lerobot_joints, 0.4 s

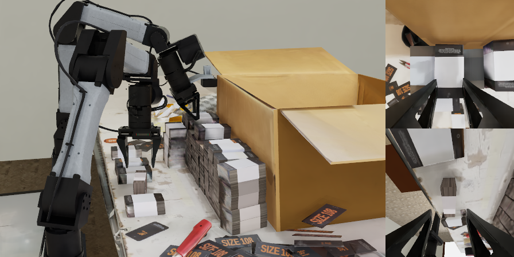R joints 62 125 106 -80 2 -16, 187 27 84, -4 -16 -99, 98 -21 -1, 63. L joints -17 93 75 -49 -7 -14, 372 215 157, 42 -1 -91, -3 -100 -1, 46. Camera 34 -1218 508, 22 94 -26, 97 -23 0
{"right_j1.pos": 62.1, "right_j2.pos": 124.7, "right_j3.pos": 106.0, "right_j4.pos": -80.1, "right_j5.pos": 2.1, "right_j6.pos": -16.0, "right_grip.pos": 64, "left_j1.pos": -17.2, "left_j2.pos": 92.8, "left_j3.pos": 75.5, "left_j4.pos": -48.5, "left_j5.pos": -6.6, "left_j6.pos": -14.0, "left_grip.pos": 47}

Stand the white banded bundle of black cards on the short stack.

{"right_j1.pos": 62.4, "right_j2.pos": 126.2, "right_j3.pos": 100.0, "right_j4.pos": -71.5, "right_j5.pos": 2.5, "right_j6.pos": -16.2, "right_grip.pos": 64, "left_j1.pos": -17.3, "left_j2.pos": 92.5, "left_j3.pos": 83.6, "left_j4.pos": -56.7, "left_j5.pos": -6.6, "left_j6.pos": -14.1, "left_grip.pos": 29}
